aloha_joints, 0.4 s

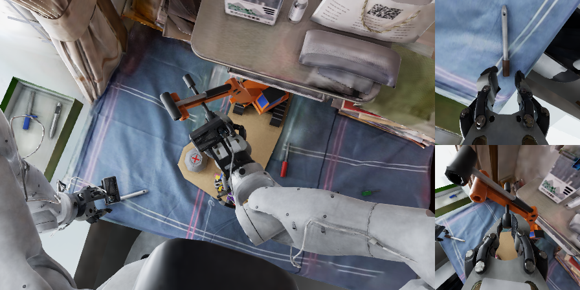R joints 37 -71 -43 -128 36 43 -25, 402 71 348, 68 64 -37, 72 -68 15, 18. L joints -13 -52 102 -117 9 24 31, 154 324 31, 20 -34 -92, -85 -53 1, 33. Camera 218 8 1192, 16 4 -99, 27 -96 0
[-0.228, -0.899, 1.785, -2.038, 0.162, 0.411, 0.537, 0.27, 0.643, -1.240, -0.745, -2.231, 0.623, 0.745, -0.436, 0.15]

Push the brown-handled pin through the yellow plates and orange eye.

[-0.172, -0.893, 1.743, -1.992, 0.156, 0.411, 0.537, 0.27, 0.642, -1.240, -0.745, -2.231, 0.622, 0.745, -0.436, 0.00]
